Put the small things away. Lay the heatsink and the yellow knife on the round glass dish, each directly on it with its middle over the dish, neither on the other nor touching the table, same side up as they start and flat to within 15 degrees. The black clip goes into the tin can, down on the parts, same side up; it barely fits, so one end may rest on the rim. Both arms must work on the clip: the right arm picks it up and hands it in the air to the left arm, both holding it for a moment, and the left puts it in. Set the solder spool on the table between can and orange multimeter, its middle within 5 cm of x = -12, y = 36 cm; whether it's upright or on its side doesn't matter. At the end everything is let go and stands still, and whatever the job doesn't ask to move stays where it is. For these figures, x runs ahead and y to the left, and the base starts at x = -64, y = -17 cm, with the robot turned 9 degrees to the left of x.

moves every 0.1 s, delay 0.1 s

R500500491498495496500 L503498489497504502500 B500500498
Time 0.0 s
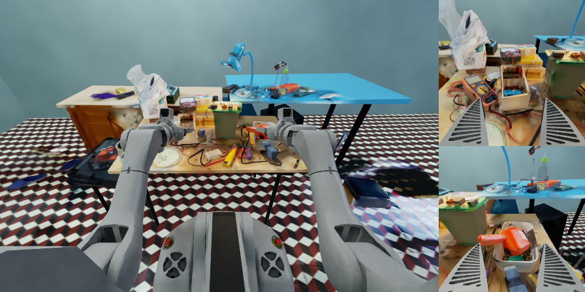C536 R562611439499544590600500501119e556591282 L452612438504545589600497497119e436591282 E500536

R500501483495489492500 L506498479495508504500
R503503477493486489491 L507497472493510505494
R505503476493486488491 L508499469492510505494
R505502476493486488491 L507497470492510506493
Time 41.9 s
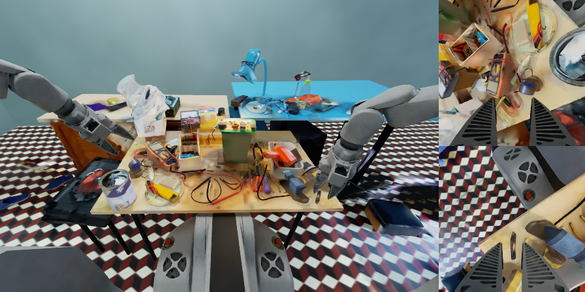C536 R600640362504600508416499554040e626516288 L403611398524587544447549431072e389497288 E500536

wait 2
R500503500498500500494
R500506501497500501494
R501506502
R500506501497500502500
R499506502497500502500
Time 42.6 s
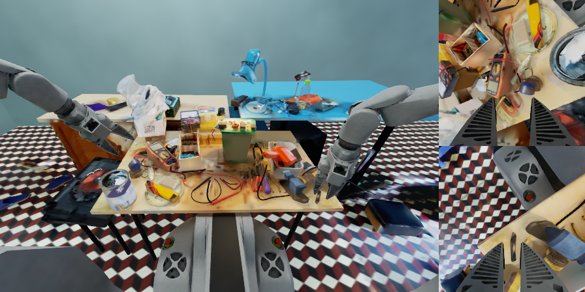C536 R600642362502600504416500554034e624517291 L403611398524587544447549431072e389497288 E500536

R501506502
R500506501498500501500
R500506501497500502500
R500506501
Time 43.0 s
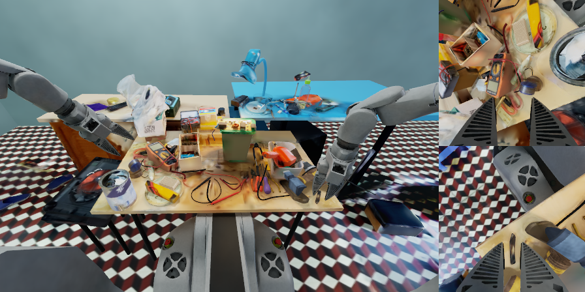C536 R600644363501600501416500554034e622518294 L403611398524587544447549431072e389497288 E500536

R500507500
R500507501
R501505502
R501505501
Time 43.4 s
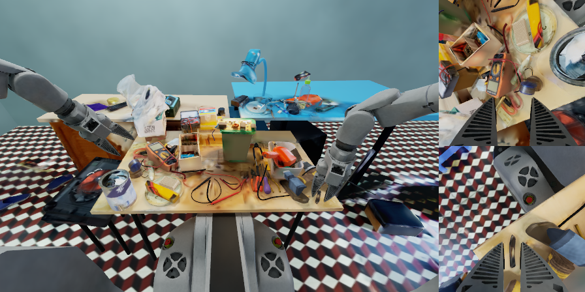C536 R600647362500600500416500554034e621520296 L403611398524587544447549431072e389497288 E500536

R500506501
R501506502
R502505502
R502504502
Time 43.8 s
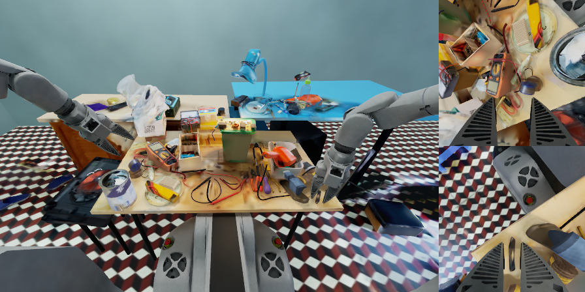C536 R600649362500600500416500554034e621520296 L403611398524587544447549431072e389497288 E500536

R502503503
R502503503
R502503503
R502503503
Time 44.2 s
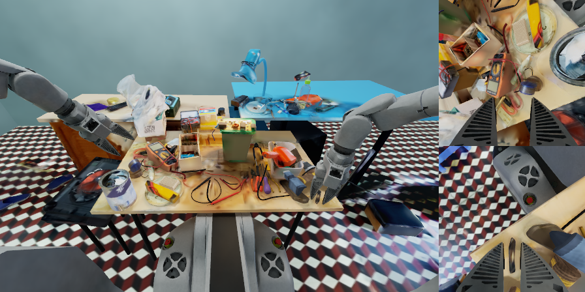C536 R600650362500600500416500554034e621521296 L403611398524587544447549431072e389497288 E500536

R502502503
R500500500
hold
R501499500
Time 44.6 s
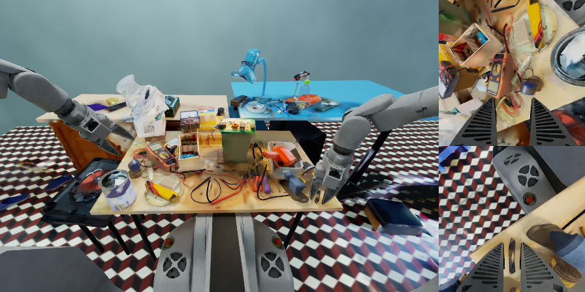C536 R599650362500600500416500554034e621521296 L403611398524587544447549431072e389497288 E500536

R503499501
R503500500500500500494
R503500500499500500494
R503500500500500500488
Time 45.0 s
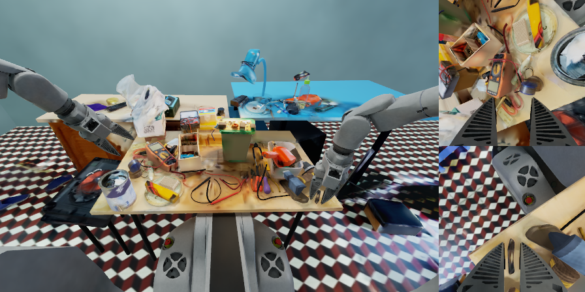C536 R599650362500600500416500554025e621521296 L403611398524587544447549431072e389497288 E500536

R501501500500500500488
R500501500500500500488
R501500501500500500491
R501500500500500500493
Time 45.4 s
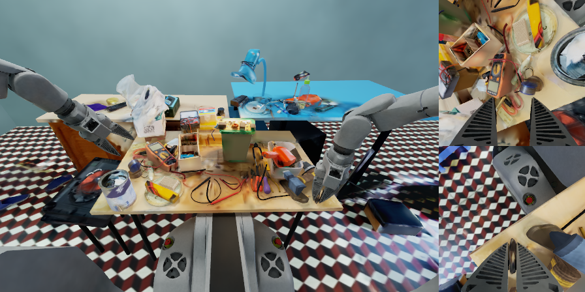C536 R599650362500600500416500554012e621521296 L403611398524587544447549431072e389497288 E500536

R500500500500500500493
R500500500500500500495
R500500500500500500495
R500500500500500500504
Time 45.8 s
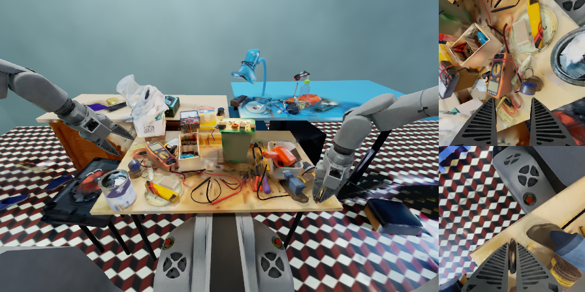C536 R600650362500600500416500554012e621521296 L403611398524587544447549431072e389497288 E500536

hold
hold
hold
R499485500 L506500498499499500500
R498470499 L512500496497499499500
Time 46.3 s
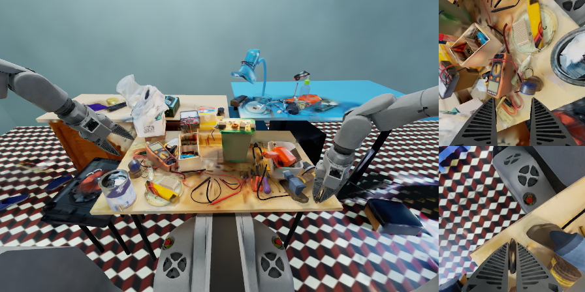C536 R600647362500600500416500554012e621519295 L405611397524587543447549430072e390496288 E500536

R497467501 L513499496497499499500
R490469499501493501500 L515500495496498499500
R483469495502487501500 L521499494495498498500
R478471493502484501500 L523499493495498498495
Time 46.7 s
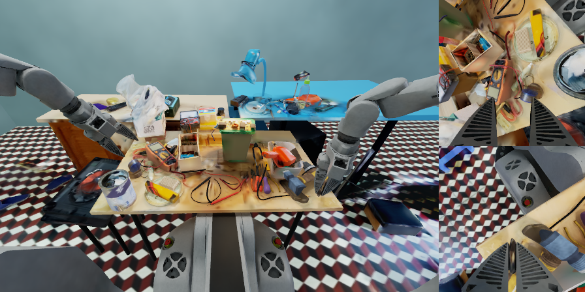C536 R595635361499600502410499544012e623514292 L412611394525589538450545426071e391495289 E500536

R476474494503483501500 L523499494495498499495
R472479496503482501500 L523499494495498499494
R467482499503482502500 L523499494494498498500
R465487503503482502500e495499508 L523499493494498498500
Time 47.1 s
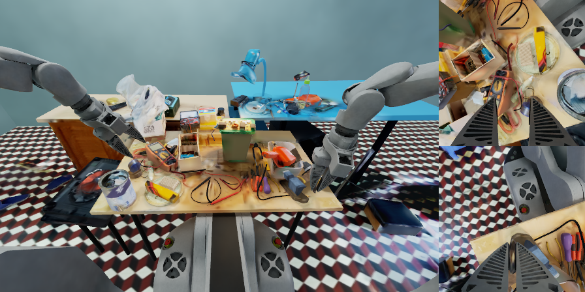C536 R584627360497600505402496520012e623511292 L421610392526591532454541421065e393493291 E500536

R464493504503482501500e493501512 L522501493494498499500
R464500502502482501500 L523502492494498499495
R464501502501482501500 L523501492494498499495
R464500503501483501500 L523502491494498498494
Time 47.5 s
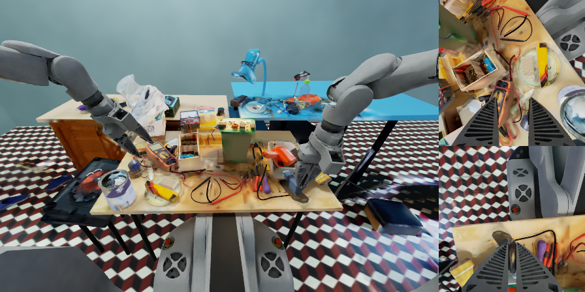C536 R571626361494600508400494499012e620510296 L429609389527593526457536417060e395491293 E500536

R465501503502483500500 L523502492494498498500
R465501504502483500500 L522502491494498499500
R463501503502483501500 L522502491494498499500
R464501503502483501500e486506516 L523502492494498499495
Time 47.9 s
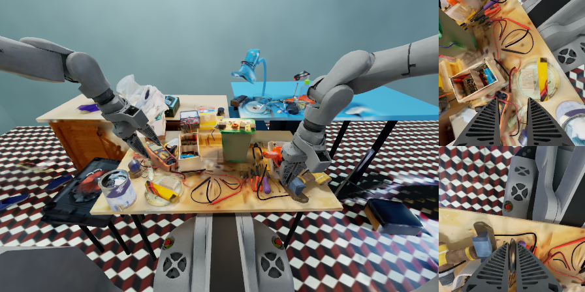C536 R558625364491599510403494476012e614510303 L439609386529594520461531413057e398490296 E500536

R464501503502483501500 L523502492494498499495e505502507
R465503501501483501500 L523503491494498498495e505503507
R465502503501483501500 L522506489493497498500
R465501503502483501500 L521505491494498499500
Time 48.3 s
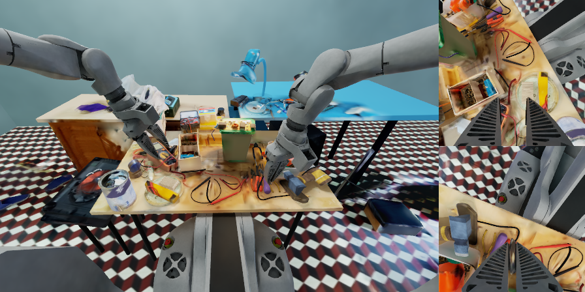C536 R542625366487599510413493451012e607511310 L449608383532594512465524410050e401489300 E500536

R465501503502483501500 L523504492494498499500
R464501503502483501500 L523505491493498498495
R464501504502483500500 L522505492494498498495
R464501503502483500500 L521506493494498499495
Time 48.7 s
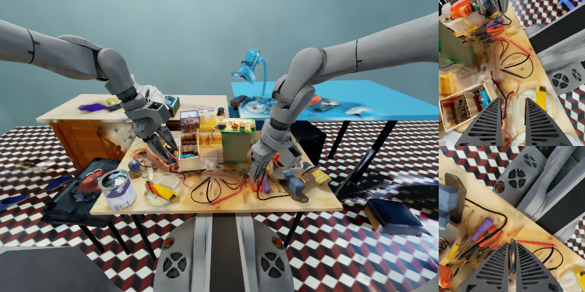C536 R530625368484598510426495433012e600512315 L457609381534594506467518407045e405489303 E500536

R464500503502483501500 L522506493494498499500
R464500503502483501500 L523507493494498499500
R464501504502484501500 L522508493493498499500
R463501504502484501500 L522508494493498499495
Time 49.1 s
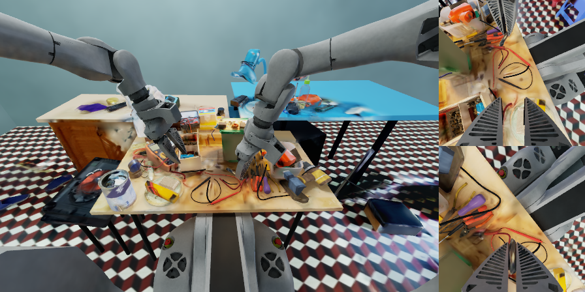C536 R514625370480597509446497416012e590513320 L468610378537593499471510405042e410491308 E500536

R464500503502484501500 L521509494494497499495e510509511
R476500502501490501500 L513507495496498499500e505507506
R478500502501492501500 L510507495496499499500
R478499504502491501500 L511506496496499499500
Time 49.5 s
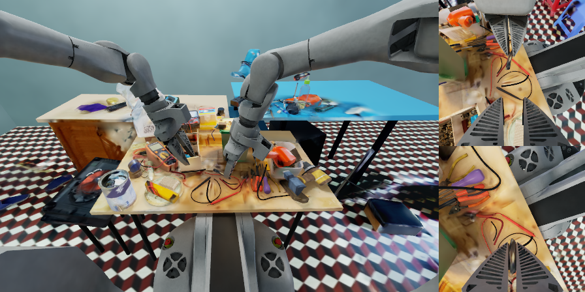C536 R506625371478597508460498409012e583513323 L474612377539592494473506404038e414493311 E500536

R476499503502490501500 L513506496497499499500
R481499503501493501500 L508506497497499500500
R485499502500495501500e492506503 L506504498
R487500502501495501500e494506502 L506504498498499500500
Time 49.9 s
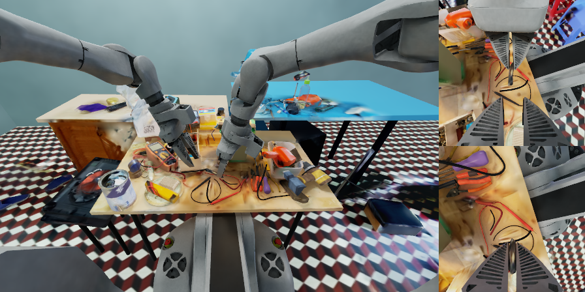C536 R500624372477597507468499405012e579513324 L477613376539592492474503404038e416494312 E500536

R490501500500496501500 L506503498
R490500500500497501500 L504503498
R491500502501497501500 L504503499498499500500
R491501501501497500500 L505503499
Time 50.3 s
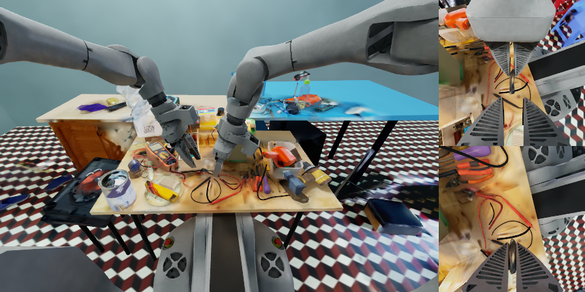C536 R496624372476597507473500404012e577514324 L480613376540591491475501403038e417494313 E500536

R491501501500497500500 L504504498
R494501501 L502503498
R497501501 L502502499
L501502500
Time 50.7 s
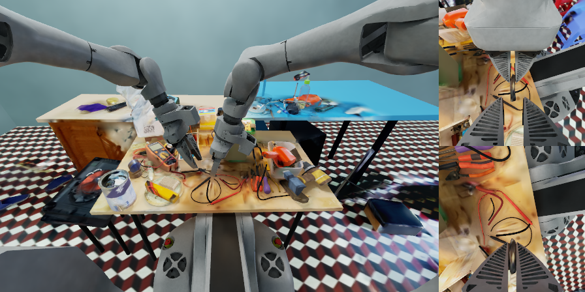C536 R494624372476597506475500403012e575514324 L480614375540591490475501403038e418495314 E500536

L501502500
L501502500
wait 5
L503508499499499499494
L506514498499499499494
L505516498499499499493
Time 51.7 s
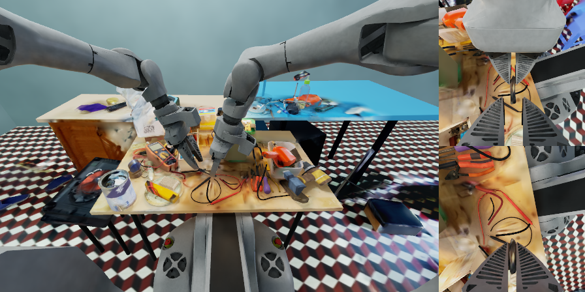C536 R494625372475597506475500403012e575514324 L482617375540591490476500403032e418496314 E500536

L504510499
L503508499
L504507500
L503507499
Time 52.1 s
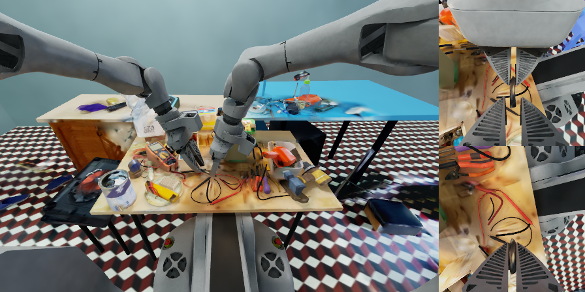C536 R494625372475597506475500403012e575514324 L483621374541591490476500403029e419498316 E500536

L503506499
L502506500
L502507499
L502506500
